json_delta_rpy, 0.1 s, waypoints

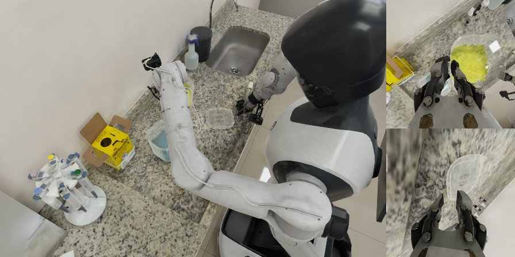R 318 -289 41, 49 31 -82, 70 43 58, 30. L 594 -73 273, 44 -43 -79, -59 -80 10, 2. Camera 144 532 996, 27 -53 -80, -89 -46 0

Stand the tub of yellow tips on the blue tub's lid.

{"right": {"position": {"x": 0.6, "y": 0.7, "z": -0.2}, "rotation": {"roll": -0.1, "pitch": 0.0, "yaw": 0.1}}, "left": {"position": {"x": 0.9, "y": 2.7, "z": 12.0}, "rotation": {"roll": -0.4, "pitch": -0.5, "yaw": 0.1}, "grip": 0.00}}
